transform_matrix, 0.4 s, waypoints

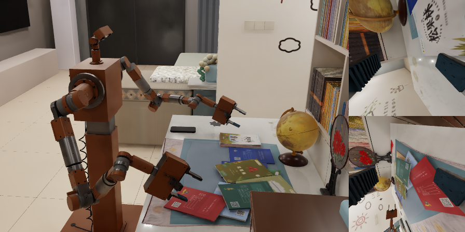R 516 -539 161, 79 29 -54, -51 -18 -84, 88. L 741 353 112, 89 -29 -35, -30 20 -93, 88. Base. Head 0 52. Camera 600 -1718 877, -12 93 -34, 99 12 0
right matrix: 0.342 -0.513 0.788 0.516 -0.940 -0.183 0.289 -0.539 -0.004 -0.839 -0.544 0.161; gripper: 0.088
left matrix: -0.341 -0.301 0.890 0.741 -0.936 0.199 -0.291 0.353 -0.089 -0.933 -0.350 0.112; gripper: 0.088
base: 0.000 0.000 0.000
head: 0.000 0.907

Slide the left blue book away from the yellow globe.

right matrix: 0.344 -0.512 0.787 0.516 -0.939 -0.182 0.292 -0.539 -0.006 -0.839 -0.544 0.160
left matrix: -0.337 -0.380 0.862 0.823 -0.939 0.196 -0.281 0.278 -0.063 -0.904 -0.423 0.094
head: 0.000 0.905
